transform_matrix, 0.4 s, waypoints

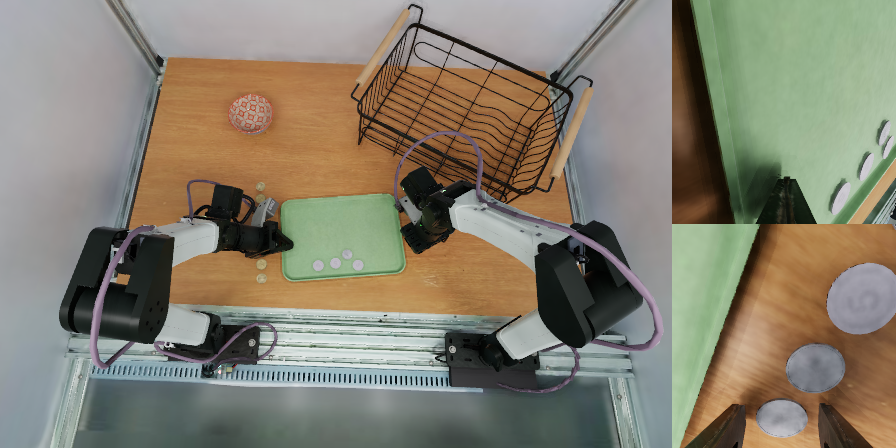R 244 -156 15, -1 0 -100, 52 -85 0, 35. L 224 156 14, 8 -73 -68, 6 -67 74, 0. Camera 16 48 823, 31 0 -95, 3 -100 1
right matrix: 0.855 0.519 -0.013 0.244 0.519 -0.855 -0.005 -0.156 -0.013 -0.002 -1.000 0.015; gripper: 0.035
left matrix: 0.995 0.057 0.076 0.224 0.095 -0.673 -0.733 0.156 0.009 0.737 -0.676 0.014; gripper: 0.000

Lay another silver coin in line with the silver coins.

right matrix: 0.756 0.654 -0.014 0.240 0.654 -0.756 -0.012 -0.133 -0.019 0.000 -1.000 0.060; gripper: 0.048
left matrix: 0.995 0.082 0.064 0.220 0.104 -0.703 -0.703 0.161 -0.013 0.706 -0.708 0.005
